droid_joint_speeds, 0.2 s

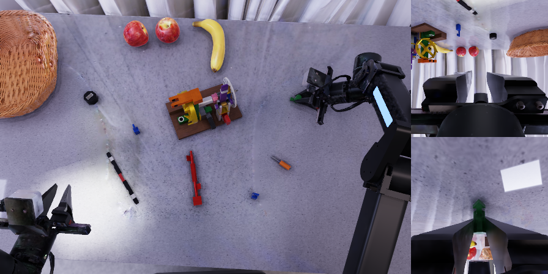R joints -18 158 129 -57 -44 -87, 533 -291 18, 25 67 -70, -94 34 -1, 14. L joints 25 34 9 -3 28 14, 256 284 191, 91 -9 -41, 10 100 0, 25. Camera 156 -5 766, 34 -1 -94, -3 -100 0

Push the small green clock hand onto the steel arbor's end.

[-0.01, -0.01, -0.05, 0.04, 0.00, 0.04, 0.98, 0.00, 0.00, 0.00, 0.00, 0.00, 0.00, 0.70]
